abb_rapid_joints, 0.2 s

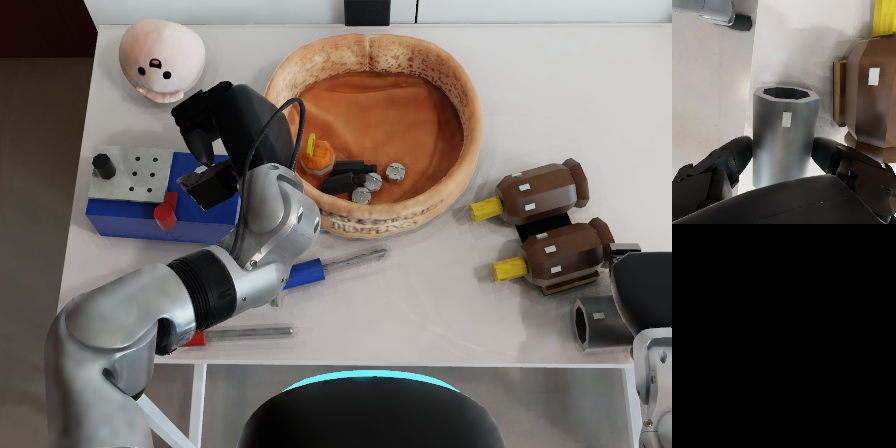R joints 6 -47 16 -13 -56 25 14, 269 -247 29, 4 -5 -100, 98 19 3, 47, tips -17 56 129, -18 112 126, -50 44 58. L joints -63 26 -88 26 81 50 -56, 389 170 111, 5 80 -60, 98 -15 -11, 40, tips 11 59 125, 13 107 131, 46 41 54. Camera 1 3 849, 40 4 -92, 3 -100 -3
T_ROB_R: MoveAbsJ [5.5,-47.1,16.3,-12.9,-55.8,25.1,14.2], vmax, fine, tool0;
T_ROB_R: g_MoveTo 47.0;
T_ROB_R: Set_thumb [-17.0,55.8,128.7];
T_ROB_R: Set_index [-18.2,112.4,126.1];
T_ROB_R: Set_middle [-50.2,43.9,58.4];
T_ROB_L: MoveAbsJ [-62.7,26.3,-87.6,26.2,81.3,50.3,-55.5], vmax, fine, tool0;
T_ROB_L: g_MoveTo 39.7;
T_ROB_L: Set_thumb [11.0,58.9,124.5];
T_ROB_L: Set_index [12.6,107.1,131.1];
T_ROB_L: Set_middle [46.1,40.8,54.3];

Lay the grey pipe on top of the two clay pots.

T_ROB_R: MoveAbsJ [5.1,-47.1,16.7,-12.4,-55.7,24.7,14.3], vmax, fine, tool0;
T_ROB_R: g_MoveTo 0.0;
T_ROB_R: Set_middle [-50.2,43.9,58.3];
T_ROB_L: MoveAbsJ [-62.5,34.4,-81.8,12.9,78.2,53.4,-56.6], vmax, fine, tool0;
T_ROB_L: g_MoveTo 45.5;
T_ROB_L: Set_thumb [10.8,59.4,124.5];
T_ROB_L: Set_index [12.5,106.4,131.0];
